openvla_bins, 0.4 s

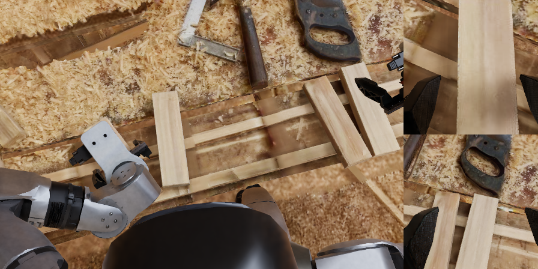R 289 -103 639, -33 -45 83, 89 -45 11, 81. L -151 39 712, -34 -20 92, 79 -59 16, 75. Camera 738, 0 -17 -99

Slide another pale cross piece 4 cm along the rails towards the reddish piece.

128 128 128 128 128 128 254 128 128 132 127 128 128 93
